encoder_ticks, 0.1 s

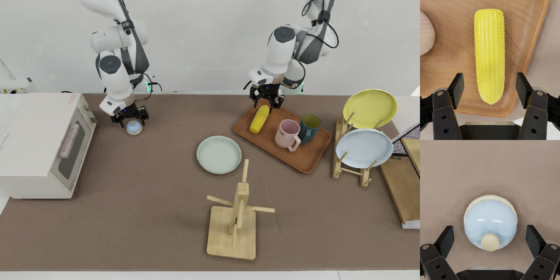R joints 22 -20 -14 -162 -8 139 9, 334 -357 23, -7 0 -100, 13 -99 -1, 87. L joints -31 -27 -10 -156 -7 130 -1, 306 208 97, 0 -1 -100, -49 -87 1, 66. Camera 1049 -55 881, -59 3 -81, 2 100 2
2302,1820,1890,206,1959,3626,2154,87,1696,1739,1933,278,1973,3532,2039,66

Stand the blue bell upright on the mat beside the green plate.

2304,1843,1889,218,1960,3632,2152,87,1709,1687,1933,317,1990,3428,2017,34
